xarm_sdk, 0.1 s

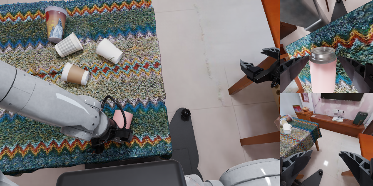R 358 -416 172, 75 29 -59, 37 -93 2, 79. L 178 47 29, -10 -26 -96, 36 89 -28, 79. Camera 94 -21 835, 27 -3 -96, -11 -99 0
right.set_servo_cartesian([357.5, -416.1, 171.7, 178.0, -53.7, 23.6])
right.set_gripper_position(850)
left.set_servo_cartesian([178.1, 47.2, 29.2, -163.9, 0.5, 158.1])
left.set_gripper_position(850)

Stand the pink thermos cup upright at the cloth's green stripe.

left.set_servo_cartesian([178.0, 47.1, 29.3, -163.9, 0.5, 158.1])
left.set_gripper_position(410)
